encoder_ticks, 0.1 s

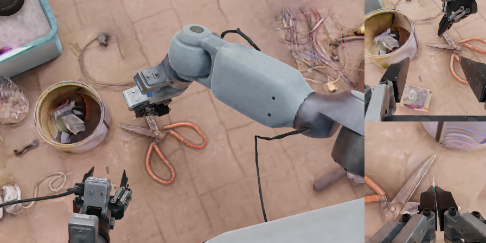R joints -31 83 -29 52 -20 -11 -57, 401 95 35, -10 46 -88, 98 22 0, 4. L joints 114 -61 -21 -125 -14 22 -7, 262 172 202, 69 -22 -69, -32 -95 -2, 60. Camera 116 57 1209, 21 -5 -98, -23 -97 0
1699,2994,1719,2643,1820,1922,1397,4,3345,1358,1809,626,1886,2301,1971,60

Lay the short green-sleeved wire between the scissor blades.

1712,2994,1695,2633,1852,1916,1416,0,3345,1358,1809,626,1886,2301,1971,61
